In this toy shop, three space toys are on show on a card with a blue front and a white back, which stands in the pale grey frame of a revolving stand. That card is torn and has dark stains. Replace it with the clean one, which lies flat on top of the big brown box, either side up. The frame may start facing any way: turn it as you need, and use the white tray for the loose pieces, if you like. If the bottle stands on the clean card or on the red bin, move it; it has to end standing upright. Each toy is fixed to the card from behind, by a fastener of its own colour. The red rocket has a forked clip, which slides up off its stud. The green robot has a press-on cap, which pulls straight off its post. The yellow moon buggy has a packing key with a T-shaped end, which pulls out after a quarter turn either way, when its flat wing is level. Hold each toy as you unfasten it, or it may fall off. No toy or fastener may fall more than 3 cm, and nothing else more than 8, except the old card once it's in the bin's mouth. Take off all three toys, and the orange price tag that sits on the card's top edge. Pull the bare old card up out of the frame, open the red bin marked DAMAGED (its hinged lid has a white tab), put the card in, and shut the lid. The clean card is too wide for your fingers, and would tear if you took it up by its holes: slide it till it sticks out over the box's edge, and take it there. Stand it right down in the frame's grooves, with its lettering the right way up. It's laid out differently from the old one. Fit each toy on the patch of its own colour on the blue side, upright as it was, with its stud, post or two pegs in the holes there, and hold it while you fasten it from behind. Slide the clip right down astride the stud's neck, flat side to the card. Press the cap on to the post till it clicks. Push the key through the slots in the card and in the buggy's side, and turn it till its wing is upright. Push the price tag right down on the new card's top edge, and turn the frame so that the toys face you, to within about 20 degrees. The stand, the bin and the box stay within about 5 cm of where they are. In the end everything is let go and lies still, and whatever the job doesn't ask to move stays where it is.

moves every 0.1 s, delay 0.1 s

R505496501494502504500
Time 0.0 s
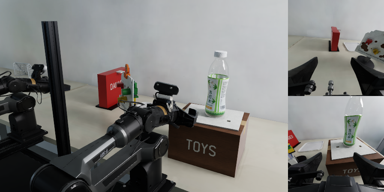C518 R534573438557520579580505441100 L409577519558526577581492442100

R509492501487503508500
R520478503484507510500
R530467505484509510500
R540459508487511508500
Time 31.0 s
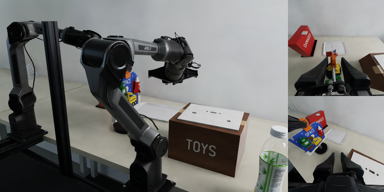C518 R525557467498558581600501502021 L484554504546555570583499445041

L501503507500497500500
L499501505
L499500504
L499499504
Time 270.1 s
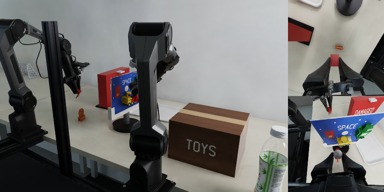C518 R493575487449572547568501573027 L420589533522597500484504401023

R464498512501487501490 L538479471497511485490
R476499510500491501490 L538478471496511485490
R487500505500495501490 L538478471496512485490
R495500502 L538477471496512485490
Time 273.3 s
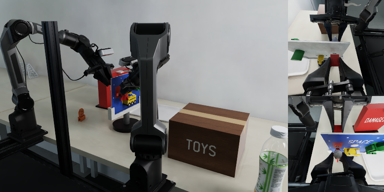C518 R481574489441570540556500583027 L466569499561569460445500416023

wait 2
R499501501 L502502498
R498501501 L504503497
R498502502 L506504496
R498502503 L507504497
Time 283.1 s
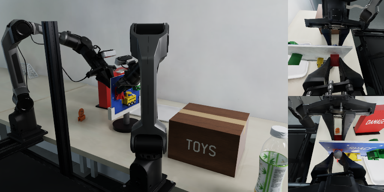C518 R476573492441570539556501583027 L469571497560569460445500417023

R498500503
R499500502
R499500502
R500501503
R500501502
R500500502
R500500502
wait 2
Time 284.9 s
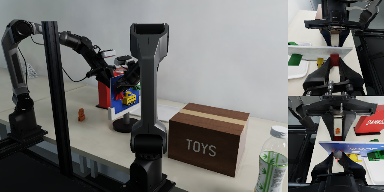C518 R475574493440570539556501583027 L469571497560569460445500417023

R499500501 L503499499
L504499498
R498500502 L504499499
R499500501 L504499500
L503499501
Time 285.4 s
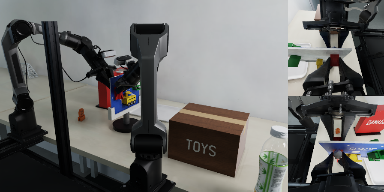C518 R475574493440570539555501583027 L469571497560569459444500417023

L503499501
L503499500
L503499501
L503499500
L503499500
R500500500 L500500500
hold
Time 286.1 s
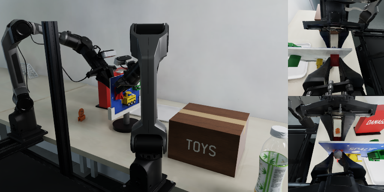C518 R475574493440570539556501583027 L469571496560569460444499417023

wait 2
L500501501
R501500499 L500502501499500498490
L500503501
L500504501
L499505501
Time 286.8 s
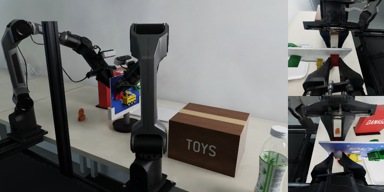C518 R475574493441570539556501583027 L469571497561568460444500417023

L499506500
L499507500
L499509500
L499510500
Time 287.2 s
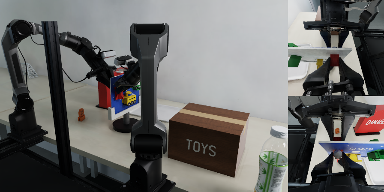C518 R475574493441570539556501583027 L470571497562568460444501417023

L499511500
L498512500
L498514499
L498516499498500502490
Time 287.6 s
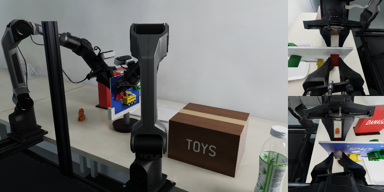C518 R475574493441570539556501583027 L470572497562567460445502417023

L498517499498500502490
L498515500
L498516499498500503490
L498515499498500502490
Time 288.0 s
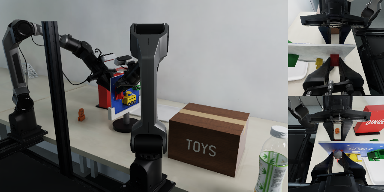C518 R476574493441570539556501583027 L470575497562567460445502417023

L498513500
L498511499
L498509500
L498508500
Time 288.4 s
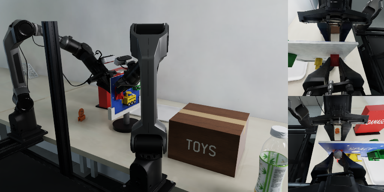C518 R476574493441570539556501583027 L470576497562567460445502417023

L498508500
L498508500
L498506500
L498505500
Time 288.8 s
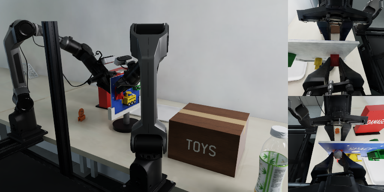C518 R476574493441570539556501583027 L470577497562567460445501416023

L498504500
L499504500
L498503500500500502516
L497501500500500502516
L497501500500500502513
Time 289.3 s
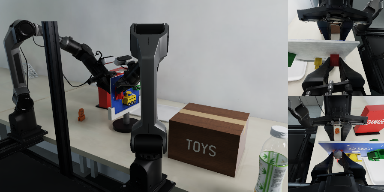C518 R476574493441570539556501583027 L470578497562567460445501416031

L498498500
L487490507
L476484515
L474482515500500500500
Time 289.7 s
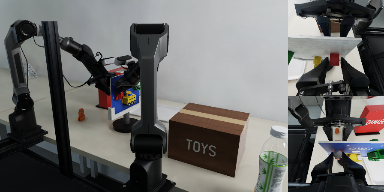C518 R476574493441570539556501583027 L469578497561568460445499416038

L479482509501493499500
L485484505501486498500
L486485505501480497500
L488485508501477496500
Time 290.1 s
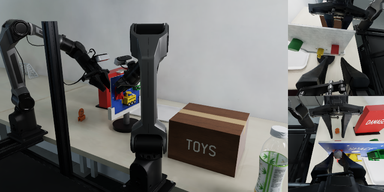C518 R476574493441570539556501583027 L462575502563568463451498413038

R496500502500508500490 L488484510500475495500
R492500504500516500490 L488484511500475494500
R489500507500523501490 L487484512500475493500
R489500509500525501490 L486485512500476493500
